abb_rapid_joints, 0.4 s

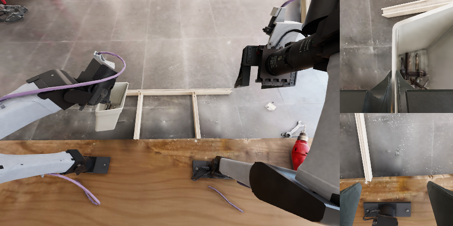R joints -12 85 110 -87 -6 -10, 272 -354 304, 48 1 -88, 0 -100 -1, 87. L joints -39 82 72 -57 -41 -21, 289 208 185, 64 33 -69, 0 -90 -44, 4. Camera 30 -103 618, 38 3 -92, 4 -100 -2
T_ROB_R: MoveAbsJ [-11.7,84.6,109.7,-87.0,-6.3,-10.1], vmax, fine, tool0;
T_ROB_R: g_MoveTo 87.0;
T_ROB_L: MoveAbsJ [-38.8,82.4,72.1,-56.8,-41.3,-20.5], vmax, fine, tool0;
T_ROB_L: g_MoveTo 3.5;

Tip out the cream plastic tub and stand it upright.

T_ROB_L: MoveAbsJ [-42.1,84.7,78.9,-55.9,-36.2,1.2], vmax, fine, tool0;
T_ROB_L: g_MoveTo 0.0;
